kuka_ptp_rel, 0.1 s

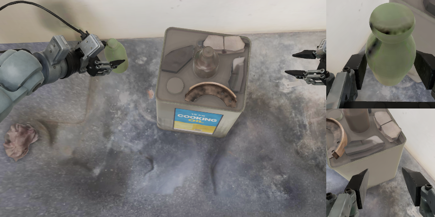R joints 15 21 -56 88 49 -20 -55, 529 -220 438, 24 66 -71, 94 -34 0, 47. L joints 0 -15 56 -99 -64 16 21, 531 227 363, 50 -57 -65, -74 -67 1, 55. Camera 102 45 1437, 26 3 -96, 13 -99 0

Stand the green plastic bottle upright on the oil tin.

R: GRIP(47.0)
L: PTP_REL {A1 -1.04, A2 -0.93, A3 -0.66, A4 -0.25, A5 -0.62, A6 1.89, A7 -0.52}
L: GRIP(14.4)
